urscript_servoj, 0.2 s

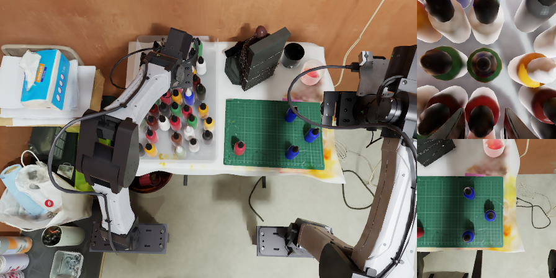R joints -13 77 98 -84 -5 -11, 272 -277 305, 46 -1 -89, -1 -100 0, 98. L joints -17 115 88 -40 -9 -19, 458 117 79, 41 3 -91, 7 -100 -1, 31. Camera 4 7 897, 31 1 -95, 3 -100 0
servoj([-0.2247, 1.3395, 1.7037, -1.4708, -0.0925, -0.1995]) # right
rq_move(0) # right
servoj([-0.2908, 2.0105, 1.5340, -0.6963, -0.1532, -0.3313]) # left
rq_move(174) # left

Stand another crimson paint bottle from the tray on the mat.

servoj([-0.2864, 2.0063, 1.5121, -0.6849, -0.1480, -0.3232]) # left
rq_move(176) # left
